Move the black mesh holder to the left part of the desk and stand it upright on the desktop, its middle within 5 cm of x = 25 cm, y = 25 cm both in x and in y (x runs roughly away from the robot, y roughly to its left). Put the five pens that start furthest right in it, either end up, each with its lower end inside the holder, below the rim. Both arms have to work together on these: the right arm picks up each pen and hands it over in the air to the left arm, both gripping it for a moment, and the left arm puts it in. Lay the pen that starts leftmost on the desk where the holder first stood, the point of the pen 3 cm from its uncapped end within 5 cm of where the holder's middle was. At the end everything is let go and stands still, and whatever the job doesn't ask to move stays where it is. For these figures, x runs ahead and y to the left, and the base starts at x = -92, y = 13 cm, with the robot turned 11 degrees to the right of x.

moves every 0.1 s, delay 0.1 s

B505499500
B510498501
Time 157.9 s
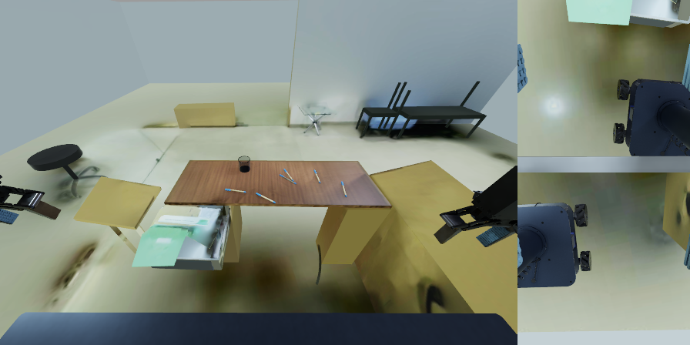C539 R615600304497600503600503494086 L373586311504596528599494509085 E500539

B514497501
B518496501
B519495501
B519495502
B519495502
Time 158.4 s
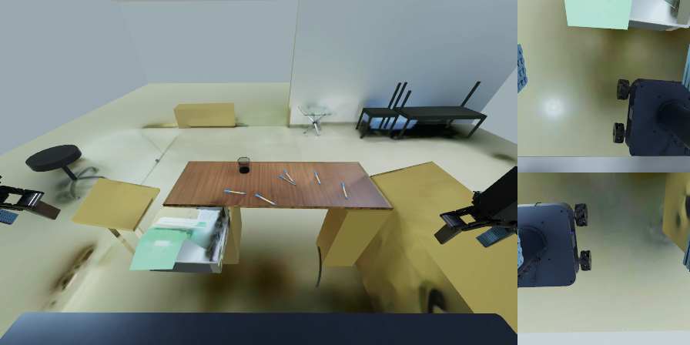C539 R612595304497600503600503494086 L370581310503596528599494509085 E500539

B519495502
B519495502
B519495502
B519495502
B519495501
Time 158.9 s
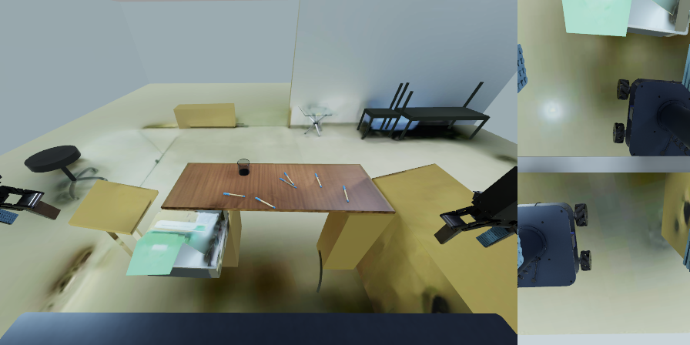C539 R614600305497600503600503493086 L372585314504596528600494508085 E500539

B519495501
B518495502
B518495502
B518495502
B519495502
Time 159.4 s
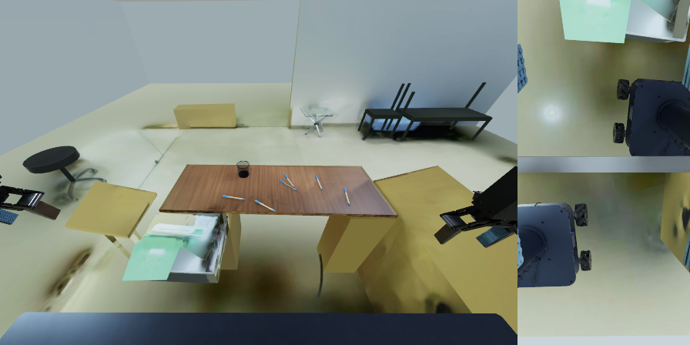C539 R620598307497600503600503495086 L378583313503596528599494509085 E500539

B519495502
B519495502
B519495502
B519495502
B519495501
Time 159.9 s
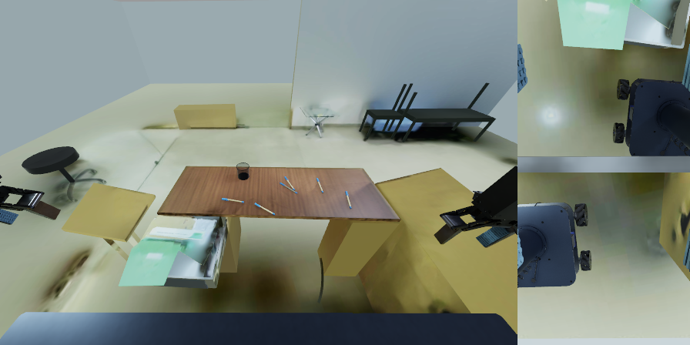C538 R619599309497600503600503495086 L377584315503596528599494509085 E500539

B519494501
B519494502
B519495502
B519495502
B519495502
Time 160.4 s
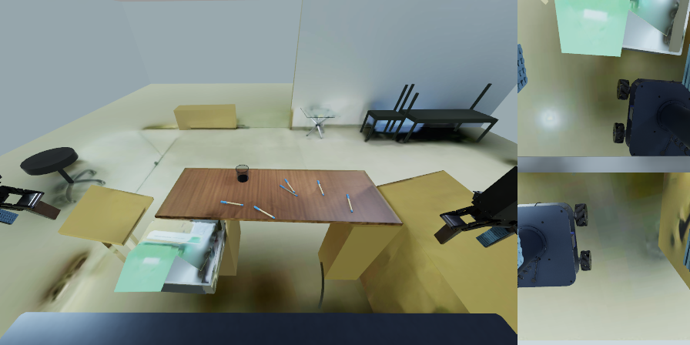C539 R612600307497600503600503494086 L370585314504596528599494509085 E500539

B519495502
B519495502
B519495502
B519495502
B519495502
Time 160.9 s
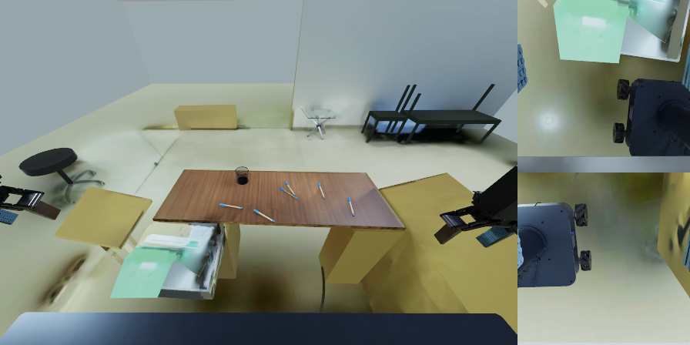C539 R613599307497600503600503495086 L371585313503596528599494509085 E500539

B518495501
B518495501
B518495502
B519495502
B519495502
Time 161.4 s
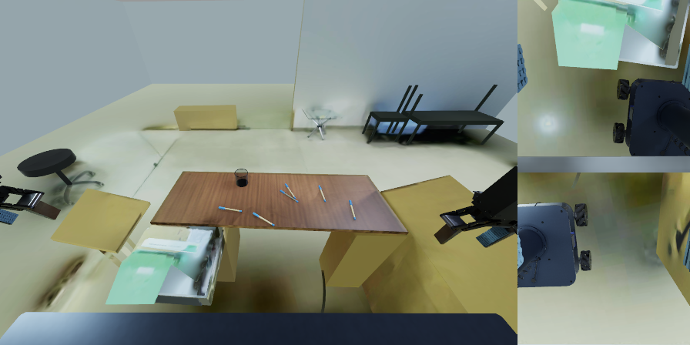C539 R615599303497600503600503494086 L372585310504596528599494509085 E500539

B519495502
B519495502
B519495502
B519495502
B519495502
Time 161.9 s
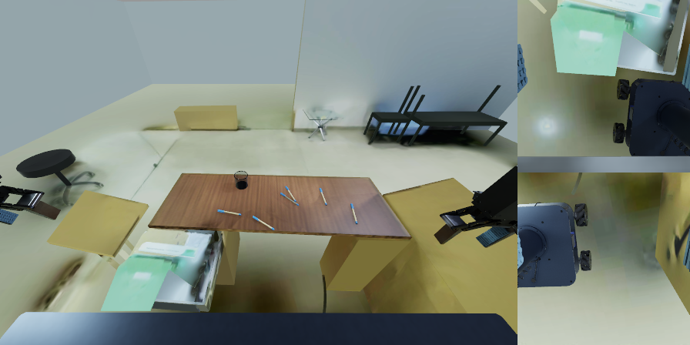C539 R615600305497600503600503494086 L373585312504596528599494509085 E500539

B519495502
B519495502
B519495502
B519495501
B519495501
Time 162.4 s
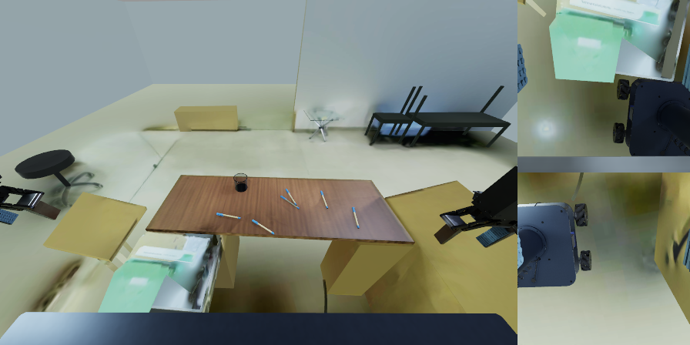C539 R618601307497600503600503494086 L376586316504596528599494508085 E500539

B518495502
B518495502
B518495502
B519495502
B519495502
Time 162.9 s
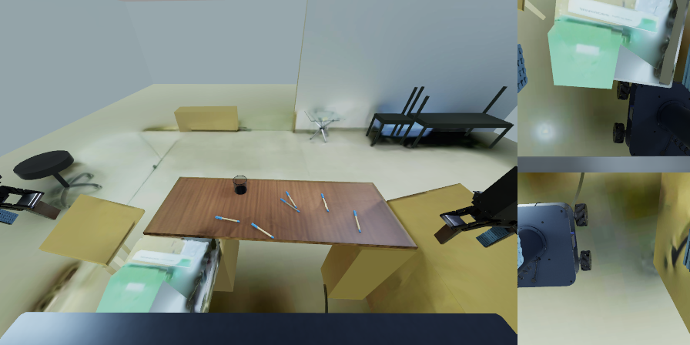C539 R615602302497600503600503494086 L373587311504596528599494508085 E500539

B519495502
B519495502
B519495502
B519494502
B519494502
